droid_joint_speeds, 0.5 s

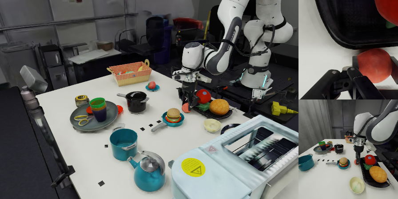R joints 3 27 -11 -129 13 156 -14, 524 -83 30, 0 0 -100, 7 100 0, 46. Camera 1254 546 622, -52 -69 -50, -80 60 -1

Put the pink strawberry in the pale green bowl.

[0.09, -0.22, -0.09, -0.05, -0.09, -0.17, 0.09, 0.93]
